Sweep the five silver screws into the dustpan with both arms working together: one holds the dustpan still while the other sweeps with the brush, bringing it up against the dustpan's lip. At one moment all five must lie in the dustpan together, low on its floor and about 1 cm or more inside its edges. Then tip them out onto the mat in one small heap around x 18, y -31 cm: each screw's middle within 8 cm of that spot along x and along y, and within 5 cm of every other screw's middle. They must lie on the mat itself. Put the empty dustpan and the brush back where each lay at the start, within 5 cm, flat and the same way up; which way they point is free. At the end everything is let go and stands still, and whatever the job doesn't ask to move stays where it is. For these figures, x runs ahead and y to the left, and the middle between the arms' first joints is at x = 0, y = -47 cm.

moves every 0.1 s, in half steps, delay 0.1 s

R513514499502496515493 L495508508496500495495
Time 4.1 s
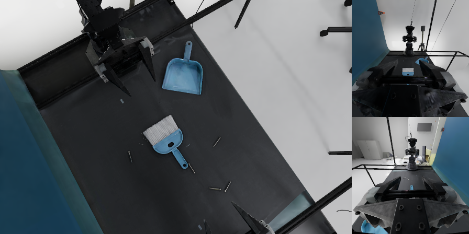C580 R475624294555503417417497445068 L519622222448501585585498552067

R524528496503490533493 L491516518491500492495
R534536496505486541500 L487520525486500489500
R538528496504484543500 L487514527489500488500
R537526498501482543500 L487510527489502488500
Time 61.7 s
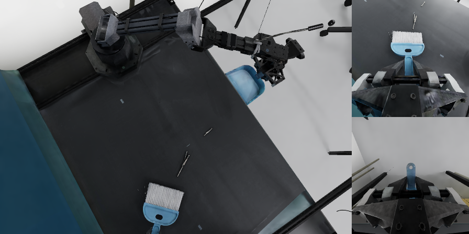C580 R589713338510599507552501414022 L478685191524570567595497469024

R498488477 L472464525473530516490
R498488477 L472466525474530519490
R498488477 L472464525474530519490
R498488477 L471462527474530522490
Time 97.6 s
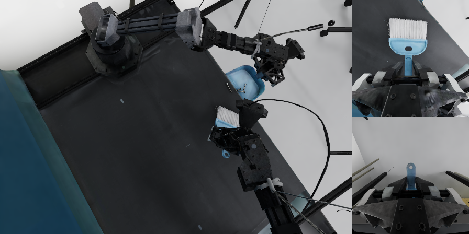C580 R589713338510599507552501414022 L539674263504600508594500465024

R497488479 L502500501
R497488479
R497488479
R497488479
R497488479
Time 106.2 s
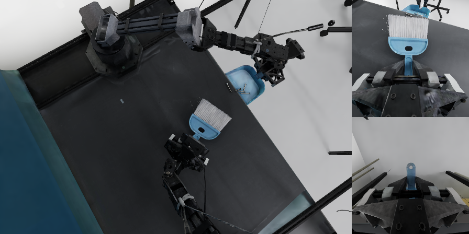C580 R589713338510599507552501414022 L514693268544564563582501442024

R497488479 L486518503526496478490
R497488479 L486508500511494486490
R497488479 L490502501504496493490
R497488479 L492500502
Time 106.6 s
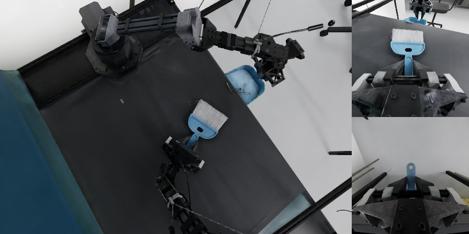C580 R589713338510599507552501414022 L513696268551550570581500441024

R497488479 L491478506490500505490
R497488479 L487454509479504515490
R498488477 L491436511473508523490
R498486477 L495420518473512528490
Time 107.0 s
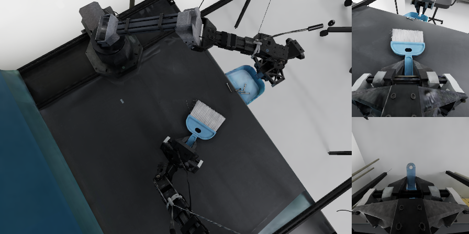C580 R589713338510599507552501414022 L511694267549559565581497442024

R498488477 L502426523473514530490
R497488479 L503434521473514530490
R498488477 L500444519473514530490
R497488479 L500448519475512532490
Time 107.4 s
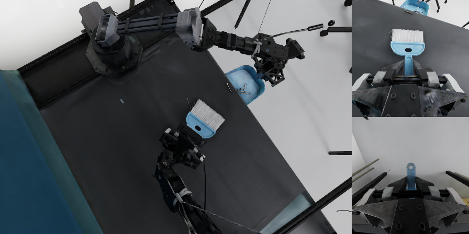C580 R589713338510599507552501414022 L509686268541577548578497438024

R499488480 L500446519476514530490
R497488479 L499444521476514530490
R497488479 L501454517487510520490
R497488479 L505466515497506512490
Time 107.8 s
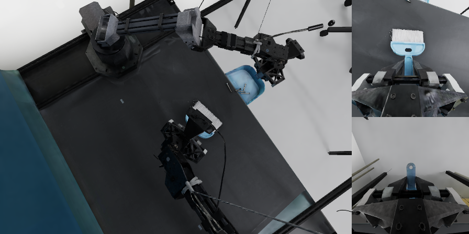C580 R589713338510599507552501414022 L509680270531590530574497433024

R497488479 L504476512
R497488479 L502476511
R497488479 L504474512
R497488479 L504474512
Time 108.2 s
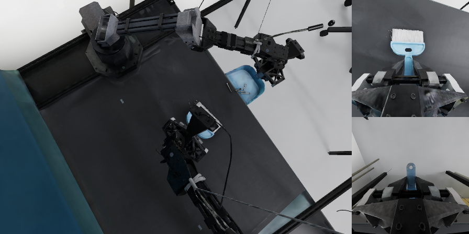C580 R589713338510599507552501414022 L509680270529592528573498431024

R497490479 L502478511
R497488479 L505488508
R497488479 L504494505
R497488479 L502496504
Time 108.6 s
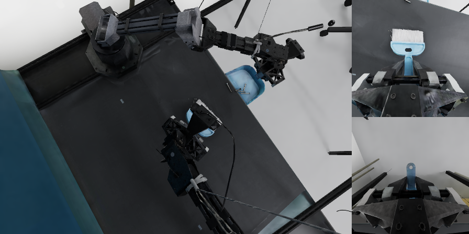C580 R589713338510599507552501414022 L509677271528592529573500431024

R497488479
R497488479
R497488479
R497488479 L510518511488498500490
R497488479 L522534521475496498490
R497488479 L534542529470498507490
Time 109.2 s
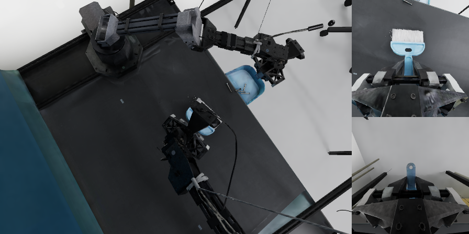C580 R589713338510599507552501414022 L509676273527592528574499433024

R497488479 L539538532470500514490
R497488479 L543530537481502511490
R497488479 L547526545490502505490
R497488479 L549528546493504500490
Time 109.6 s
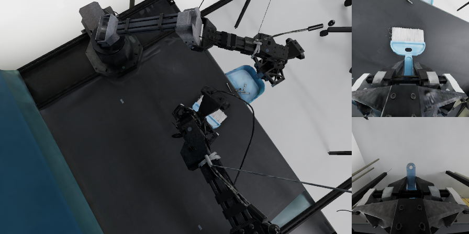C580 R589713338510599507552501414022 L516679280522596516576494435024

R497488479 L551526547494504501490
R497488479 L550524548
R497488479 L550524548
R498488477 L552526548
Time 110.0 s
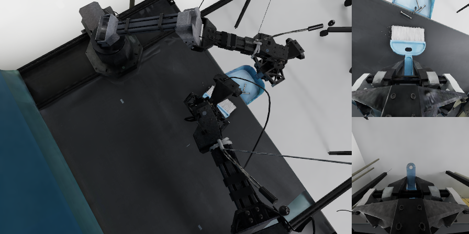C580 R589713338510599507552501414022 L525679289521597515575494434024

R497488479 L550524548
R497488479 L548524547
R497488479 L550524548
R497488479 L550522548
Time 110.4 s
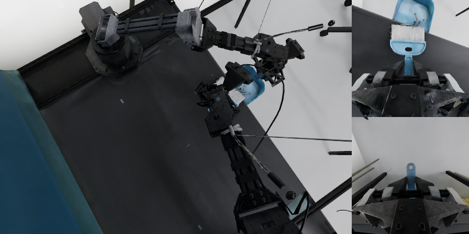C580 R589713338510599507552501414022 L534681298521597515575493434024

R497488479 L547522549
R497488479 L528524530
R497488479 L511526512
R497488479 L496528502
